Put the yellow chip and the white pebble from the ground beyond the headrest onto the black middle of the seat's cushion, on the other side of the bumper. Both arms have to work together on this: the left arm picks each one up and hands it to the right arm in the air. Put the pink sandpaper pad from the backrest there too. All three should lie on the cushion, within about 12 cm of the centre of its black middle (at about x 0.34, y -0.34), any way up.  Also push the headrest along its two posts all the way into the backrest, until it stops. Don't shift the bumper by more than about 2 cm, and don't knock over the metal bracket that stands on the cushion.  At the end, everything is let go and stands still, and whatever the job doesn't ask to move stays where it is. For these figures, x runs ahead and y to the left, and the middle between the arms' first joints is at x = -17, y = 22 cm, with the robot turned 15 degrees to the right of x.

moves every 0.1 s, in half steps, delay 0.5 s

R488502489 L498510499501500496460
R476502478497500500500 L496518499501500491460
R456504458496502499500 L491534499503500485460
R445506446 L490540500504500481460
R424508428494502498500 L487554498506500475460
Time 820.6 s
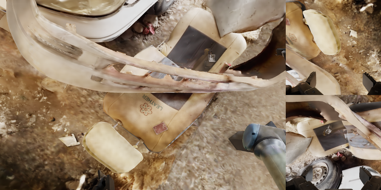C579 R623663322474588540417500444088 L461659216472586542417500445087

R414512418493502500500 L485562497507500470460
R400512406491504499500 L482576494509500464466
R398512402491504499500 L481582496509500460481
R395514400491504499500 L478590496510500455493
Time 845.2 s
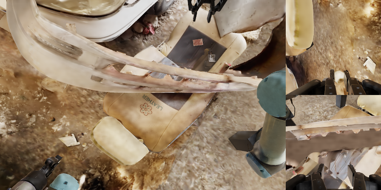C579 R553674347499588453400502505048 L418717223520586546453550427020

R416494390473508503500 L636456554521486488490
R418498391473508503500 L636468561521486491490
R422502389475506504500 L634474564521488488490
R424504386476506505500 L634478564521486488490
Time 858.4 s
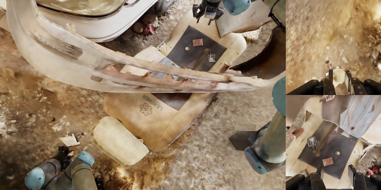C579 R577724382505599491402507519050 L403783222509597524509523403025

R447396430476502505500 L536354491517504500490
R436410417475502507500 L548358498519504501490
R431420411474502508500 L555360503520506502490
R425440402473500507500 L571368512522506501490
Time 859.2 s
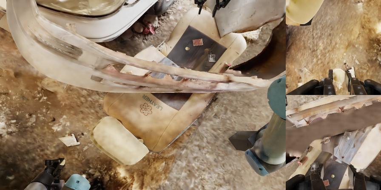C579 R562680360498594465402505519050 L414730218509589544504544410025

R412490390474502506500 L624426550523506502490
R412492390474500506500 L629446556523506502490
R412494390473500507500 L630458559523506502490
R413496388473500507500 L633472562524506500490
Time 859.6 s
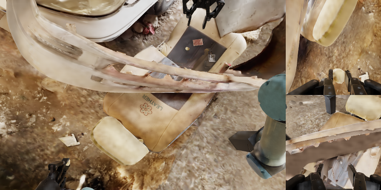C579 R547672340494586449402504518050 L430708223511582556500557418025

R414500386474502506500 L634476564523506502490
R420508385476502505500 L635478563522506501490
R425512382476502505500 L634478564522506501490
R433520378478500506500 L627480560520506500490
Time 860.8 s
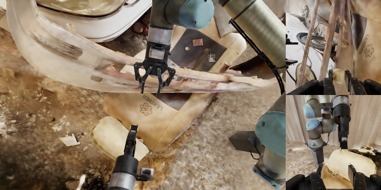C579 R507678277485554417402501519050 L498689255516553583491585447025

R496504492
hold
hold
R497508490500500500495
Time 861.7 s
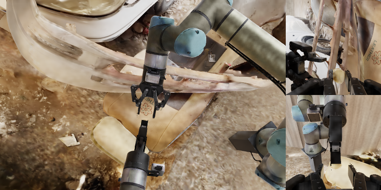C579 R504685264483550415402500519050 L504689258517551584490586450025

R496508485
R499502494
R500500500500500500460
R500500500500500500460
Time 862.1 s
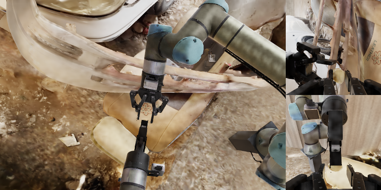C579 R503689258484550415402501519045 L504689258517551584490586450025

R500500500500500500460
R500500500500500500469
R500500500500500500469
R500500500500500500469
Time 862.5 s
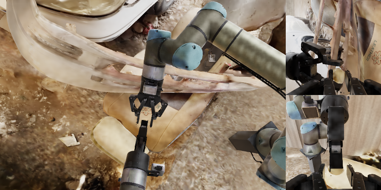C579 R503690256484550415402501519044 L504689258517551585490586450025

L500500500500500500521
L500500500500500500521
L497492488500500500521
L495486476500500500514
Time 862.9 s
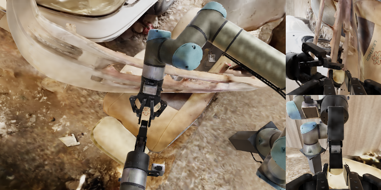C579 R503690256484550415402501519032 L504689258517551585490586450025

R502492514 L491474454
R506482529503500500490 L489470443
R511468557506500499490 L485456425
R515462572507500497490 L485450415
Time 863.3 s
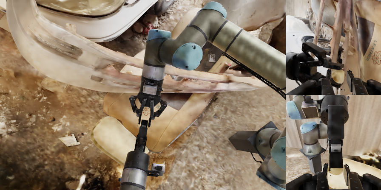C579 R503690256484550415402501519032 L504688257517551585490586450045

R519450597508500499490 L483440411
R522442612510500497490 L483436414
R532444629512500497490 L484442429
R542448634515500496490 L489450440
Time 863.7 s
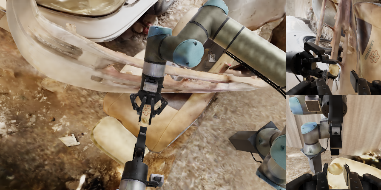C579 R504687261484551416402501519032 L502682248517551585490586450046

R558464635518500496490 L492464460
R568474635522498494490 L495472469
R578488631523498492490 L498486486
R581494630525500493490 L500492493
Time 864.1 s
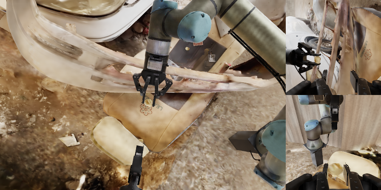C579 R508676280485557419402501519032 L499671232517551585490586450046

R589504626525500493490
R591508627527500493490
R593512624527498493490
R594514622527500493490
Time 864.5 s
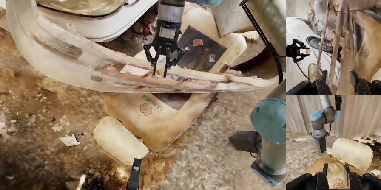C579 R520670305488568427402502518032 L497666226517551585490586450046

R595518621527498493490
R597518619529500494490
R595530618530498492490
R595540615530500492490
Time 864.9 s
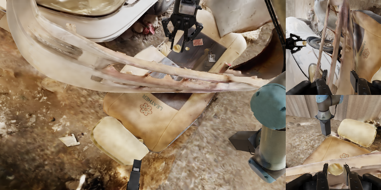C579 R536671327491579440402503518032 L497666226517551585490586450046

R589560609531498491490
R586574604532500493490
R576596587530498492490
R568610576530500492490
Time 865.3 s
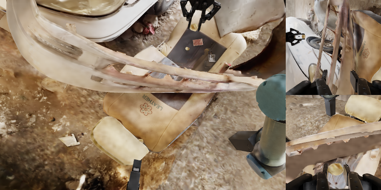C579 R554675349495589455402504518032 L497666226517551585490586450046

R552628555527498493490
R541638542525500493490
R525646520521498495490
R516648509519500494490
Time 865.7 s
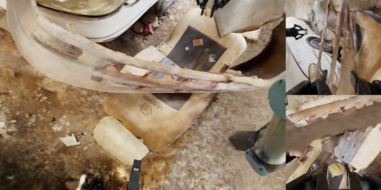C579 R569688368500597474402505519032 L497666226517551585490586450046

R510650497518500496490
R504648495515500496490
R503654492515500496490
R502654494514498495490
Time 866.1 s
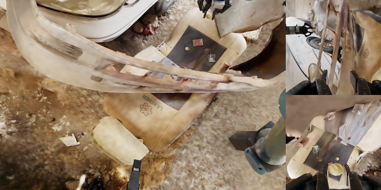C579 R577713377505599490402507519032 L497666226517551585490586450046

R503656492514500495490
R503654492510500497490
R502656494508500499490
R502656494507498497490
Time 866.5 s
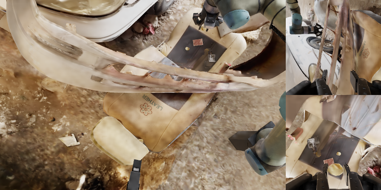C579 R578740376507600501402507519032 L497666226517551585490586450046

R501656496
R501654496
R501646498
R502640497
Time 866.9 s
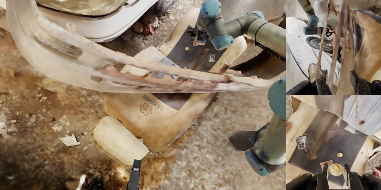C579 R578768375509599509402507520032 L497666226517551585490586450046

R501616498
R501598498
R500568500
R500552500
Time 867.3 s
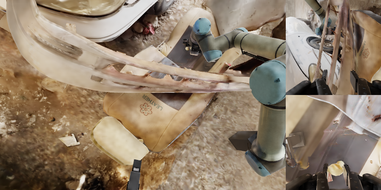C579 R578796375510599511402508519032 L497666226517551585490586450046

R500534500
R501530498
R501518498
R501510498
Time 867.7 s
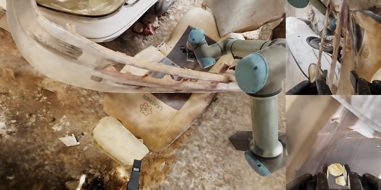C579 R578814375510599511402508519032 L497666226517551585490586450046

hold
hold
hold
hold
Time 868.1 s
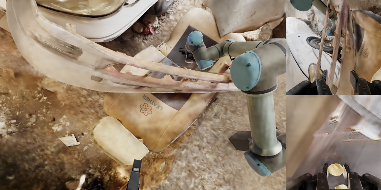C579 R578819375510599511402508519032 L498666226517551585490586450046

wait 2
R500500500502500501519
R500500500502500501519
R500500500500500500519
R502500501500500500512
R500484500
R498470496
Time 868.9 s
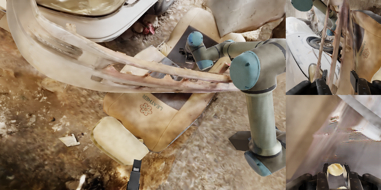C579 R578819375510599511402508519031 L498666226517551585490586450046

R495442496
R492426497
R495400506
R498386516
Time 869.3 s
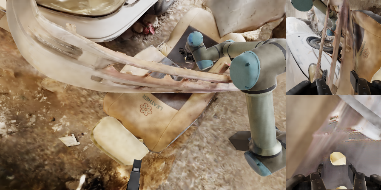C579 R579819374510599511402508519050 L498666226517551585490586450046

R505378528
R508380533
R507398532
R506412526
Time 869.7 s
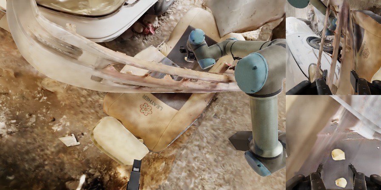C579 R578807374510599511402508519050 L498666226517551585490586450046

R503438520
R504450515
R500474507
R499484504
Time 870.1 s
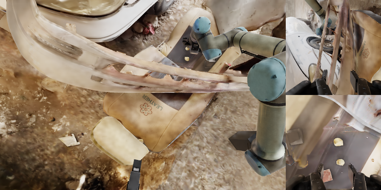C579 R579787379510599511402508519050 L498666226517551585490586450046

R499494502
R499494502
R499496502
R499496502
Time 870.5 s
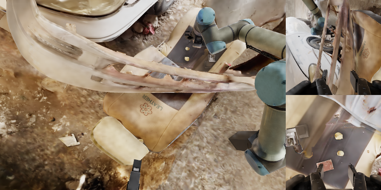C579 R580778382510599511402508519050 L498666226517551585490586450046

hold
hold
hold
hold
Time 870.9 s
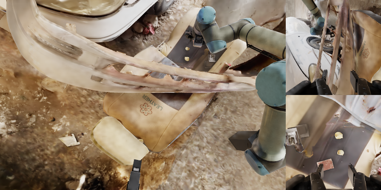C579 R580778382510599511402508519050 L498666226517551585490586450046

hold
hold
hold
hold
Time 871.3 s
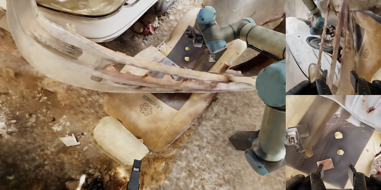C579 R580777382510599511402508519050 L498666226517551585490586450046

hold
hold
hold
hold
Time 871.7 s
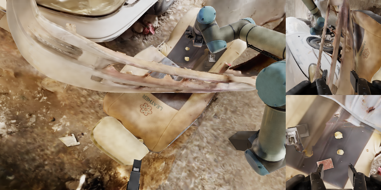C579 R580777382510599512402508519050 L498666226517551585490586450046

done
